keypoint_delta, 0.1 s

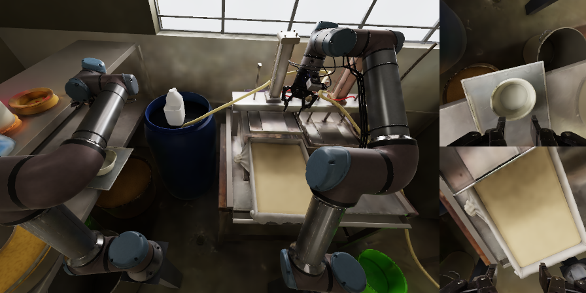R 324 465 631, -15 95 -27, 87 0 -50, 55. L -573 596 661, -31 95 -10, -30 -20 -93, 33. Camera 934, 1 74 67, 100 -2 0

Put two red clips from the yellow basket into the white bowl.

R500500500496500502504500498 L505385477505509525492494521
